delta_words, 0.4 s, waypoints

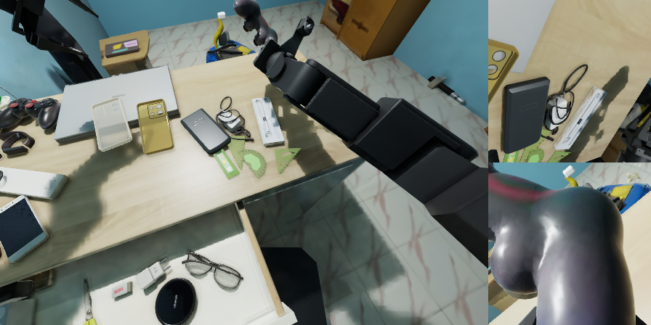R 66 287 511, -18 24 95, 80 60 0, 36. L -326 196 419, 57 75 34, 45 -63 64, 77. Base. Camera 423, 0 87 50, 100 0 0

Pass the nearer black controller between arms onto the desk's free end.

R right 43 down 18 away 30 tipnear 6 ccw 1 tipright 14 close 30 L left 63 down 30 tipnear 5 ccw 10 tipleft 15 open 8 B500500500
